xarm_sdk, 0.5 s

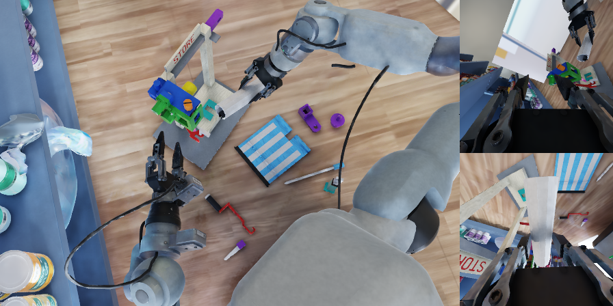R 415 -329 330, 22 49 -84, -98 14 -17, 42. L 403 -71 536, 68 -71 -20, -48 -23 -84, 53. Camera 116 44 1433, 19 -20 -96, -72 -69 0
right.set_servo_cartesian([415.0, -329.4, 330.3, -168.6, 30.8, -92.2])
right.set_gripper_position(353)
left.set_servo_cartesian([402.7, -71.2, 536.1, -103.1, -29.8, -129.8])
left.set_gripper_position(445)

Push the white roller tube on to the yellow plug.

right.set_servo_cartesian([474.7, -363.4, 344.1, -161.4, 21.0, -82.0])
right.set_gripper_position(0)
left.set_servo_cartesian([406.8, -82.1, 540.9, -104.1, -26.6, -130.4])
left.set_gripper_position(441)
